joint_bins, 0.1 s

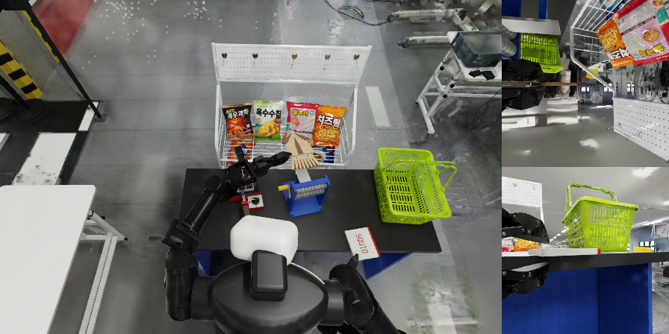R joints 35 -37 32 -105 -159 -49 69, 238 -417 5, 86 -51 -1, -1 0 -100, 34. L joints -39 20 -37 -79 132 33 14, 591 -105 284, 46 -89 -4, 2 -4 100, 5. Camera -124 31 1322, 53 2 -85, 3 -100 -1

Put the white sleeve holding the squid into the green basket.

127 129 128 129 128 129 128 0 128 128 128 128 128 128 128 0
